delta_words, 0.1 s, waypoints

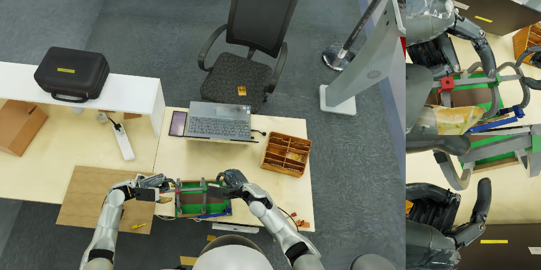R 82 1127 337, -50 87 -1, -27 -14 95, 28, tips 27 109 126, 18 143 135, 2 107 74, -19 110 78, -39 109 74. L -99 1039 275, 75 46 -49, -54 -3 -84, 36, tips 55 -109 117, 59 -152 129, 28 -105 68, 7 -114 72, -12 -119 68. Camera 1320, 1 89 46, 100 -1 0

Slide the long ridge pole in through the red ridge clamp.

R left 6 down 12 near 2 tipaway 0 close 3t500500500i500500500r500500500 L right 0 tipaway 0 open 5t500500500i500501500r500500500l500500500
